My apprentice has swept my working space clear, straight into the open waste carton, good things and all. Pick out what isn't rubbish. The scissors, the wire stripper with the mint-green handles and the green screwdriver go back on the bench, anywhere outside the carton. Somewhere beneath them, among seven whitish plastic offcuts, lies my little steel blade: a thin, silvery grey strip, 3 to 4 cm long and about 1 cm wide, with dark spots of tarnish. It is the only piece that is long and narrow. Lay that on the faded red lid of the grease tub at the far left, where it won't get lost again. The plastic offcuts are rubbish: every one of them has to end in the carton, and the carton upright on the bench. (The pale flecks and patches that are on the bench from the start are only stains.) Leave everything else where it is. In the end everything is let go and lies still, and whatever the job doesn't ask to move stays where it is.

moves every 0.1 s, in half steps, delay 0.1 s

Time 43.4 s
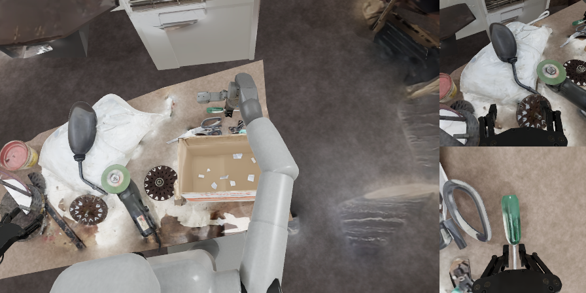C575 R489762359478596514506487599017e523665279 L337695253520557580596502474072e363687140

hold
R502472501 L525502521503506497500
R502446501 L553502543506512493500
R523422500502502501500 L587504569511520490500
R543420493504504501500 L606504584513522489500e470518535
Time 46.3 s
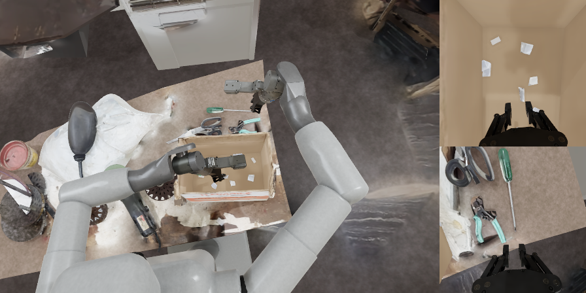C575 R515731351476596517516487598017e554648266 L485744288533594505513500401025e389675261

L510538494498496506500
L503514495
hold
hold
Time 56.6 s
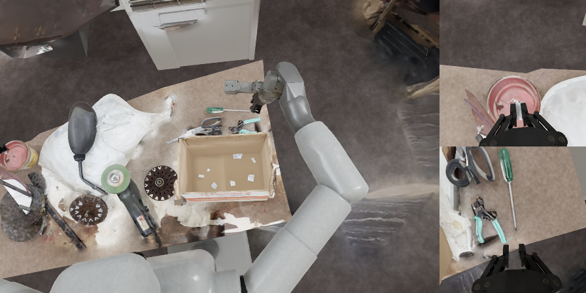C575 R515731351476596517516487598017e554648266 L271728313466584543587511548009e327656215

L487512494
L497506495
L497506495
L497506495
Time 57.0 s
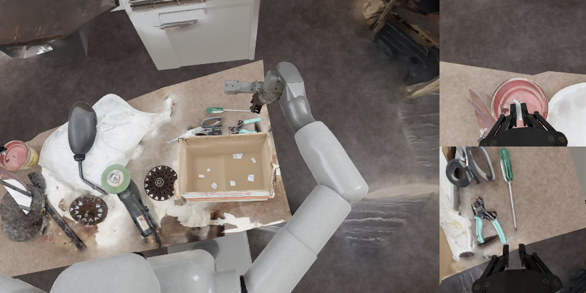C575 R515731351476596517516487598017e554648266 L268730313464584541585511551009e328657218

L500504494
L499504496
L499502498
hold
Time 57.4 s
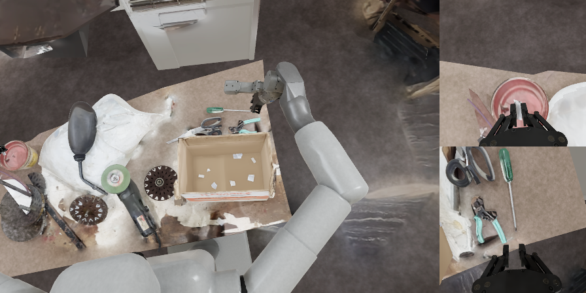C575 R515731351476596517516487598017e554648266 L268731313464584541585511551009e328658218

hold
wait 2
L501522496
L502544492
L504546493
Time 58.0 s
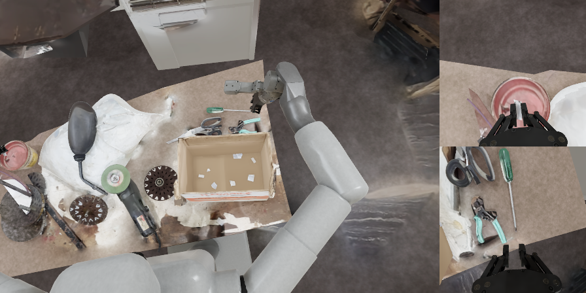C575 R515731351476596517516487598017e554648266 L268733312464584541585512551009e328658218

L502536494499500502500
L501528498
L502526499
L501516502500500500514
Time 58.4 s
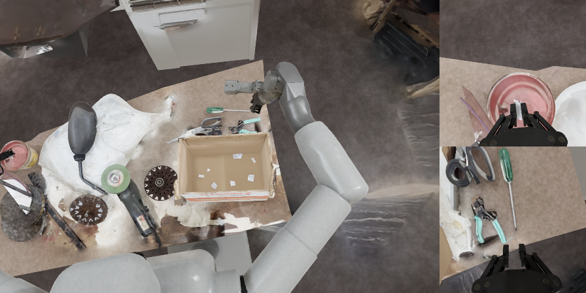C575 R515731351476596517516487598017e554648266 L268740311463584541585513551009e328660218

L500506500500500500514
L500500500500500500511
L500500500
hold
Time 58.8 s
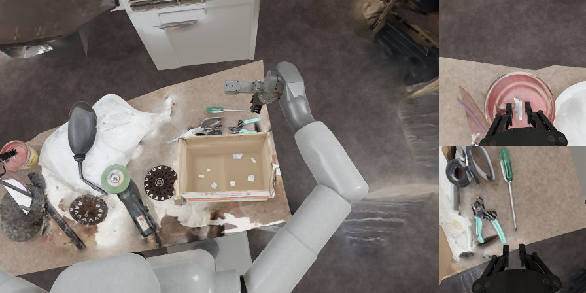C575 R515731351476596517516487598017e554648266 L268741312463584540585513551021e329661219

hold
L501474498
L503448495
L511416490
L520402487
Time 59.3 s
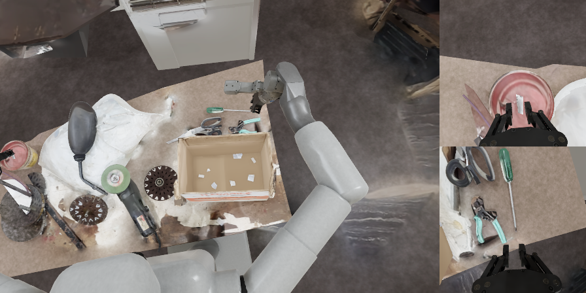C575 R515731351476596517516487598017e554648266 L269736310463584539585514551022e327659216

L517414490
L514434495
L506466500
L501484504
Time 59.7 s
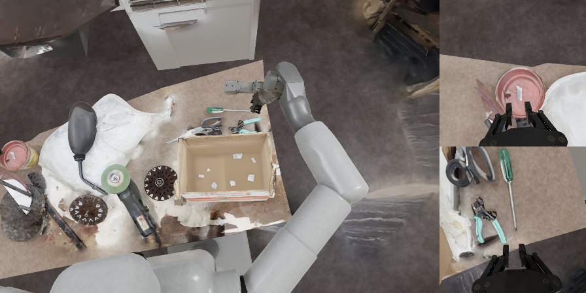C575 R515731351476596517516487598017e554648266 L272722307463584540585513551022e325655209

L499494502
L499494502
L499496502
L499496502
L499496502
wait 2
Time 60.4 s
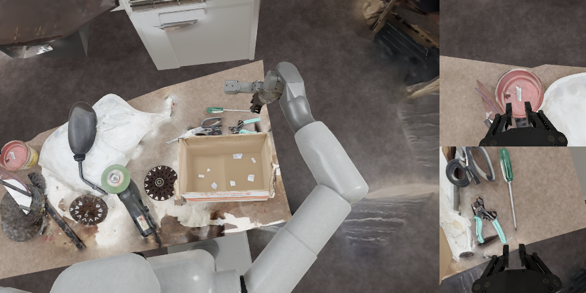C575 R515731351476596517516487598017e554648266 L272721308463584540585513551022e325654209

hold
hold
hold
hold
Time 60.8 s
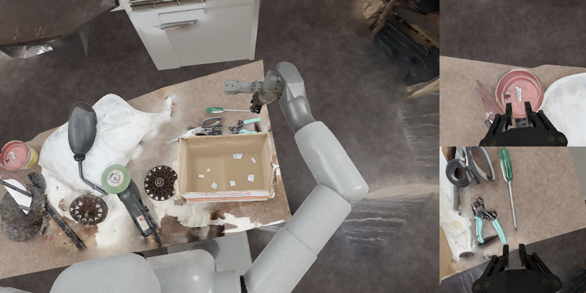C575 R515731351476596517516487598017e554648266 L272721308463584540585513551022e325654209

hold
hold
hold
hold
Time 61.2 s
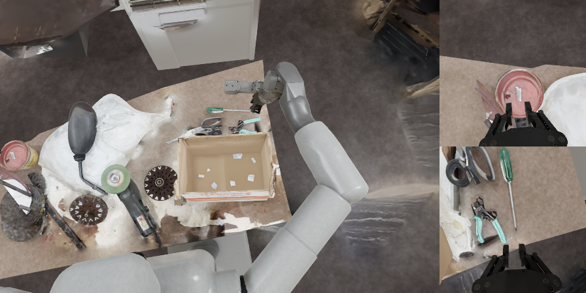C575 R515731351476596517516487598017e554648266 L272721308463584540585513551022e325654209

hold
hold
hold
hold
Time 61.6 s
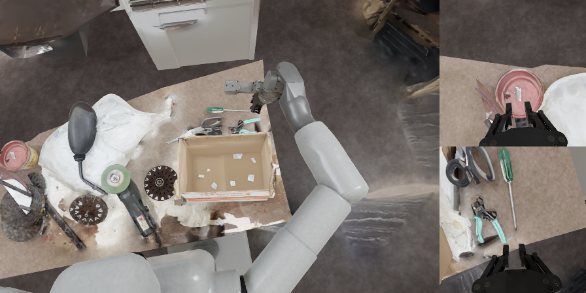C575 R515731351476596517516487598017e554648266 L272721308463584540585513551022e325654209

done
